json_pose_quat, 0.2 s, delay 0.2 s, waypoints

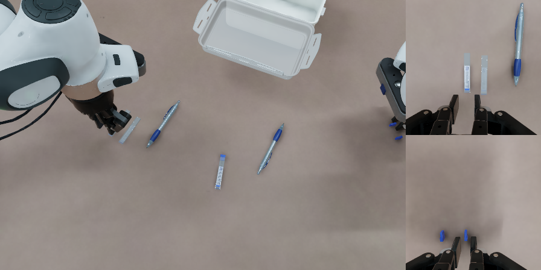R 409 -441 15, 0 0 -100, 98 18 0, 17. L 376 185 52, 1 0 -100, -50 -87 0, 26. Camera 0 -3 799, 43 -1 -90, 0 -100 1
{"right": {"position": [0.409, -0.441, 0.015], "rotation": [0.002, 0.641, 0.768, -0.001], "gripper": 0.017}, "left": {"position": [0.376, 0.185, 0.052], "rotation": [0.000, -0.966, 0.257, -0.004], "gripper": 0.026}}

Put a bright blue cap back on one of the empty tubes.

{"right": {"position": [0.408, -0.440, 0.017], "rotation": [-0.001, 0.642, 0.767, -0.002]}, "left": {"position": [0.375, 0.184, 0.052], "rotation": [0.001, -0.966, 0.259, -0.004]}}
